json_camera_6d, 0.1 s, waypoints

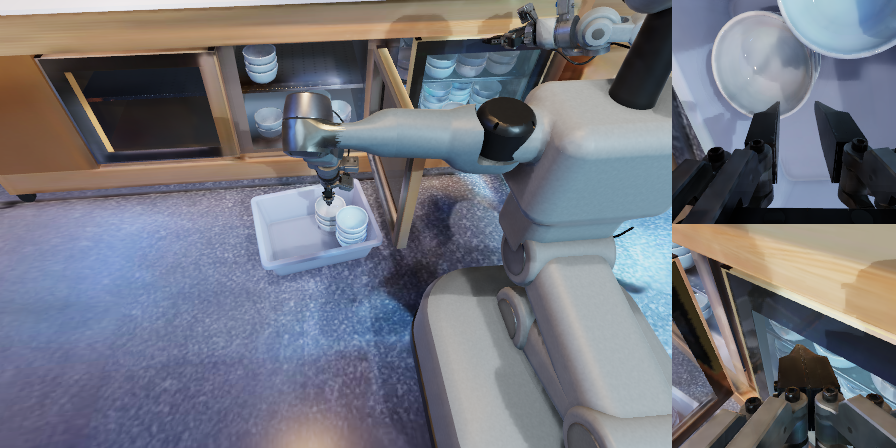R 445 -543 1192, -67 -21 71, 68 -57 47, 0. L -24 -78 1361, 0 43 90, -1 90 -43, 23. Camera 1198, 0 -64 -77
{"right": {"position": [0.445, -0.543, 1.192], "rotation": [-0.302, -0.796, -0.525, 0.676, -0.567, 0.471], "gripper": 0.000}, "left": {"position": [-0.024, -0.078, 1.361], "rotation": [1.000, 0.007, -0.002, -0.007, 0.904, -0.428], "gripper": 0.023}}

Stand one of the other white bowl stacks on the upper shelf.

{"right": {"position": [0.444, -0.542, 1.193], "rotation": [-0.302, -0.795, -0.525, 0.676, -0.567, 0.470], "gripper": 0.000}, "left": {"position": [-0.023, -0.070, 1.366], "rotation": [1.000, 0.011, -0.003, -0.012, 0.906, -0.424], "gripper": 0.024}}
